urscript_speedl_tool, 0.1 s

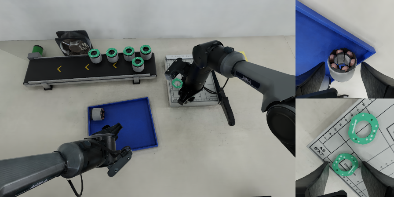R 148 576 312, -2 100 0, 60 1 80, 53. L -163 590 145, -31 90 30, -72 -1 -69, 59. Camera 589, 0 89 46, 100 0 0

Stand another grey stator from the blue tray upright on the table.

speedl(in_tool([-0.003, 0.002, 0.000, 0.00, 0.00, 0.00]), a=5) # right
rq_move(120) # right
speedl(in_tool([0.003, -0.001, 0.002, 0.00, 0.00, 0.00]), a=5) # left
rq_move(101) # left
